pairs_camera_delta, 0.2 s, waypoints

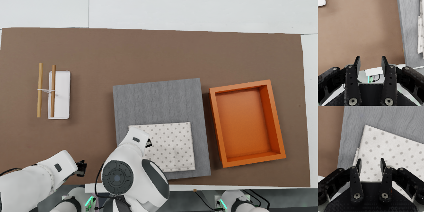R -96 156 707, -3 1 100, 94 -34 3, 45. L -302 206 627, -1 9 100, 99 17 0, 44. Camera 884, 1 -9 -100

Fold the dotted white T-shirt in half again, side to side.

R: position x=-29 y=-35 z=+0 rotation rx=-3.1 ry=+1.3 rz=+12.3 grip=-1 | L: position x=+0 y=+0 z=+0 rotation rx=+0.1 ry=+0.0 rz=+0.0 grip=-1
